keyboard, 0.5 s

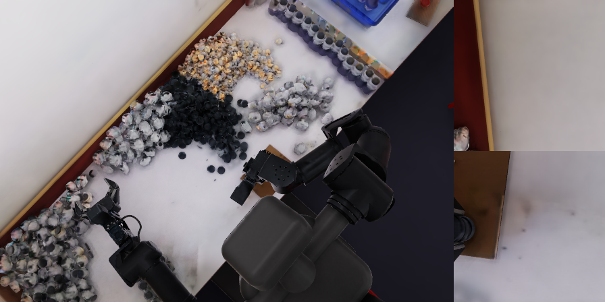R 94 1395 145, 0 100 0, -83 0 56, 28. L -446 1265 89, -63 24 74, 77 3 64, 107. Camera 1433, 0 99 16, 100 0 0

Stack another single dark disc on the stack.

R> a5 r11 i1 e3 z14
